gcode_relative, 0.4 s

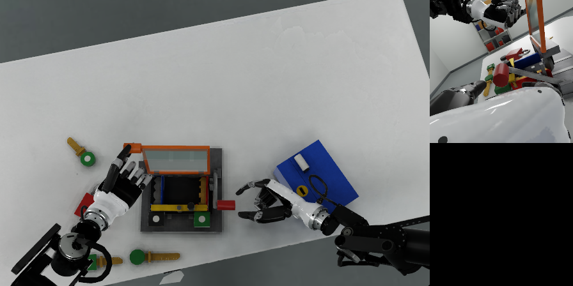R 320 -78 93, 12 99 -8, 89 -15 -44, 47, tips -18 111 203, -18 180 219, -32 110 174, -53 115 167, -72 125 156. L 474 122 206, 84 -45 31, 29 -11 -95, 40, tips 30 110 190, 32 185 200, 39 126 148, 60 131 142, 81 134 135. Camera 170 16 1276, 25 -6 -97, -24 -97 0

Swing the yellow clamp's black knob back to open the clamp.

T1 G91 G1 X0.0 Y0.0 Z0.0 A0.0 B0.0 C0.0 S53.4
T1 M100 (thumb) 0.1 -0.9 0.3
T2 G91 G1 X-9.6 Y3.0 Z-2.0 A0.0 B0.0 C0.0 S46.7
